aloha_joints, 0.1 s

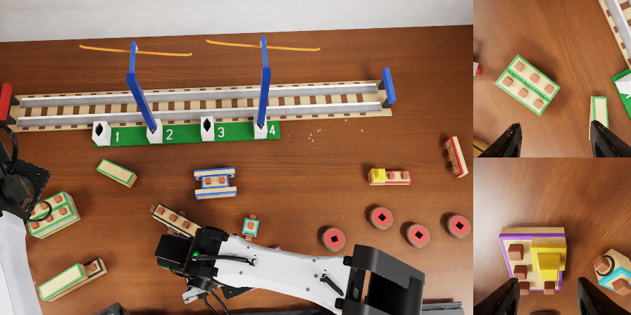R joints 71 105 75 -71 10 -39, 121 10 77, 9 -23 -97, 94 34 1, 41. L joints 25 73 69 -61 -10 -41, 256 401 216, 33 33 -88, 89 -41 18, 48. Camera 29 22 899, 37 -1 -93, -4 -100 0
[0.438, 1.266, 1.209, -1.056, -0.171, -0.713, 0.52, 1.240, 1.837, 1.302, -1.232, 0.171, -0.673, 0.44]

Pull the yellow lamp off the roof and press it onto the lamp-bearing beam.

[0.438, 1.266, 1.209, -1.056, -0.171, -0.713, 0.52, 1.226, 1.847, 1.278, -1.203, 0.172, -0.682, 0.44]
